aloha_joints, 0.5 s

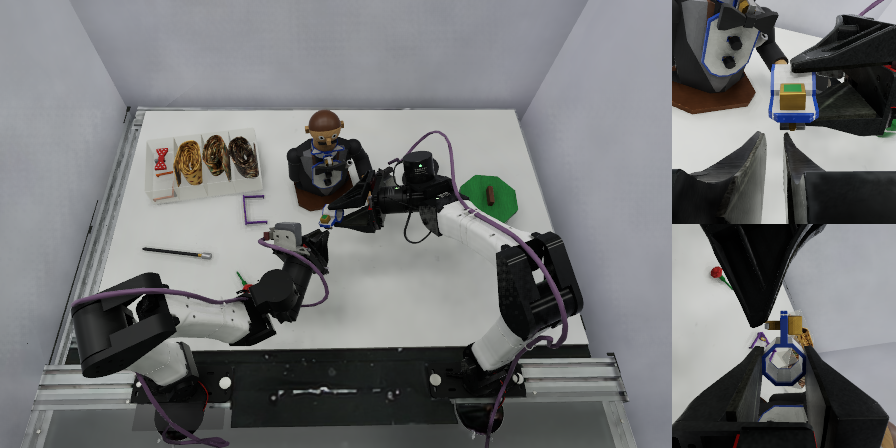R joints 22 93 58 1 -53 81, 302 -16 192, 15 92 -35, 40 26 88, 36. L joints -65 84 25 65 -47 -20, 262 19 178, 95 -30 6, -30 -87 40, 13. Camera -170 17 962, 50 -3 -87, -2 -100 3
[-1.142, 1.470, 0.437, 1.130, -0.828, -0.345, 0.14, 0.380, 1.628, 1.007, 0.014, -0.932, 1.418, 0.39]

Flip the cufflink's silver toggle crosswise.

[-1.128, 1.445, 0.435, 1.103, -0.803, -0.344, 0.14, 0.380, 1.628, 1.007, 0.014, -0.932, 1.418, 0.00]
